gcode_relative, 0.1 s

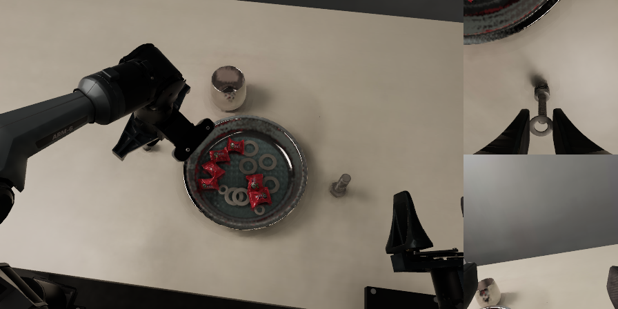R 180 -257 249, 98 20 4, 21 -93 -31, 100. L 304 163 100, 12 21 -97, -86 51 0, 18. Camera -13 -19 741, 42 6 -91, 13 -99 0

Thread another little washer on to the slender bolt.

T2 G91 G1 X0.6 Y1.6 Z-1.1 A0.0 B0.0 C0.0 S12.0
